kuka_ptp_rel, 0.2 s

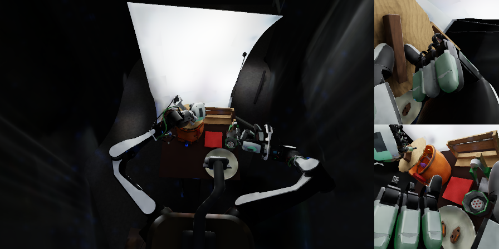R joints -62 -27 57 -46 74 -125, 424 -254 248, 77 2 -64, 15 -98 14, 72, tips 43 120 71, 46 24 77, 22 76 6, 35 73 -11, 48 73 -25. L joints -2 -77 69 10 32 104, 537 47 205, 17 23 -96, 48 -87 -13, 13, tips 32 -90 71, 31 -49 73, 20 -73 13, 36 -71 1, 49 -73 -16. Camera -149 27 1256, 51 2 -86, 2 -100 -2

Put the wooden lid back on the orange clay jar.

R: GRIP(75.2)
L: PTP_REL {A1 1.10, A2 -0.31, A3 1.11, A4 -2.58, A5 -1.19, A6 2.78}
L: GRIP(0.0)
